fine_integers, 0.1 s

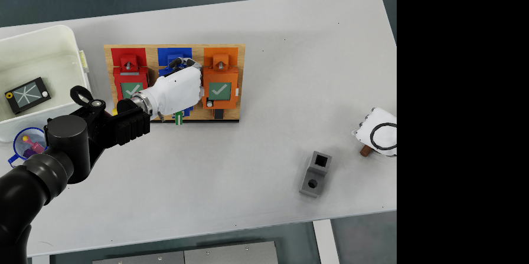R 445 -414 10, -10 9 -99, 66 75 0, 17, tips -63 124 174, -72 164 191, -67 123 143, -86 121 132, -107 126 124. L 564 10 146, 55 7 -83, 4 -100 -6, 70, tips 29 97 190, 30 197 197, 40 128 150, 61 130 141, 81 136 135. Camera 92 -1 1117, 35 -3 -94, -8 -100 0
44461,-41370,984,-10617,-28197,-711,1658,-6298,12444,17406,-7214,16428,19130,-6661,12307,14331,-8637,12128,13237,-10715,12578,12391,56402,997,14614,-29447,-386,-8814,6989,2876,9699,19013,3014,19737,19702,3980,12821,14980,6062,13033,14115,8149,13561,13471

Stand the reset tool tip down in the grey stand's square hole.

44462,-41380,985,-10626,-28188,-698,0,-6301,12438,17408,-7214,16429,19130,-6661,12307,14331,-8637,12128,13237,-10715,12578,12391,56342,1008,14417,-29514,-433,-8840,8212,2869,9650,19005,3017,19724,19706,3980,12821,14980,6056,13033,14101,8149,13561,13471
